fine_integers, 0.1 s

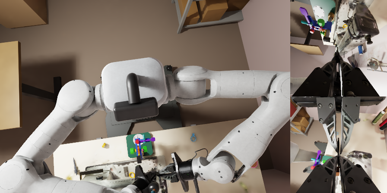R 331 34 287, -14 53 -84, 98 19 -4, 4. L 329 48 309, 13 -83 -55, 98 19 -4, 8. Camera 113 18 1047, -16 2 -99, 14 99 0
33145,3390,28701,-16895,-20182,-4541,377,32931,4757,30876,14297,17663,-8196,755

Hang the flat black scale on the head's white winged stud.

33127,3395,28715,-16882,-20193,-4534,0,32910,4757,30868,14321,17653,-8212,2218
